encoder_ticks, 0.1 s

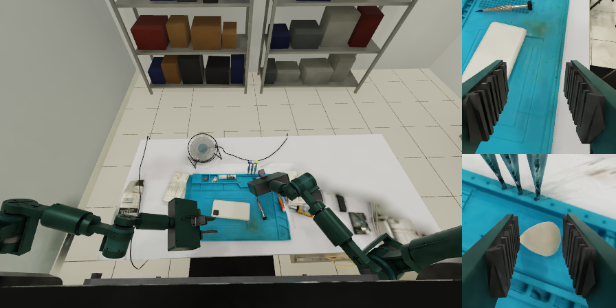R joints -92 96 78 -87 -12 50 11, 461 -131 33, 56 20 -80, 34 -94 0, 31. L joints 58 62 3 -111 -8 42 -35, 229 69 130, 11 -69 -71, -99 -16 1, 40. Torso joints 16. Base. Camera 61 -1 847, 56 0 -83, -1 -100 -1
1003,3137,2930,1055,1915,2620,2172,31,2704,2756,2077,788,1962,2525,1650,40,16,0,0,2048

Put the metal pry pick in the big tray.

1003,3137,2930,1063,1915,2612,2173,27,2704,2756,2077,788,1962,2525,1650,40,16,0,0,2048
